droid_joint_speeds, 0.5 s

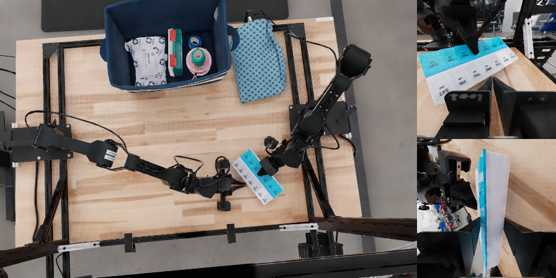R joints 54 56 6 7 15 103, -174 -277 51, -41 63 -65, 36 -55 -76, 39. L joints -23 155 112 21 -18 -7, -214 -199 34, -5 -93 -37, -100 6 -2, 0. Camera -298 -73 1479, 18 -2 -98, -9 -100 0

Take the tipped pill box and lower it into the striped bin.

[0.00, -0.21, 0.17, -0.38, 0.00, 0.00, 1.00, -0.06, -0.15, -0.17, 0.02, -0.05, -0.02, 1.00]
